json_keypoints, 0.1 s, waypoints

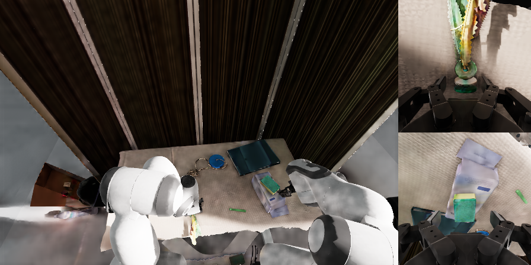R 367 -365 165, 38 27 -88, -58 82 0, 85. L 325 126 15, 1 0 -100, -22 98 -1, 62. Camera -104 66 1131, 67 0 -74, -2 -100 -2
{"right": {"points": [320.8, -397.7, 270.9, 396.8, -408.0, 164.8, 336.3, -322.3, 165.0]}, "left": {"points": [324.8, 126.2, 135.1, 316.5, 165.6, 14.8, 334.4, 85.5, 15.3]}}

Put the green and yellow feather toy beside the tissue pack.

{"right": {"points": [319.4, -398.9, 270.3, 396.3, -408.9, 164.7, 336.0, -322.9, 164.9]}, "left": {"points": [326.8, 125.4, 137.8, 324.9, 138.3, 17.7, 330.8, 111.8, 17.8]}}
